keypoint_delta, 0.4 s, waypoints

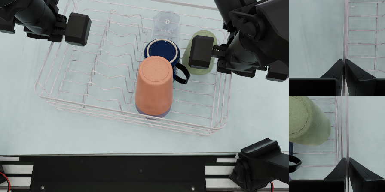R 187 556 316, 7 96 26, 98 -2 -20, 1. L -206 556 399, 2 96 27, 98 3 -19, 1. Camera 723, 0 91 41, 100 0 0

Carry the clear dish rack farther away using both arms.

R499506601504499500495500502 L499507600497498504506499503
